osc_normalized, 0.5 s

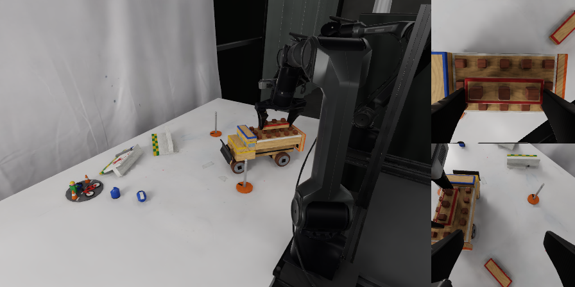R 276 -199 253, 47 54 -70, 77 -64 2, 100. L 232 -39 160, 20 -16 -97, -64 -77 0, 95. Camera -47 715 497, 50 -73 -47, -83 -56 0

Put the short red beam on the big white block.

[0.000, 0.000, 0.000, 0.000, 0.000, 0.000, -1.00, 0.014, 0.001, -0.053, 0.000, 0.000, 0.000, -0.09]
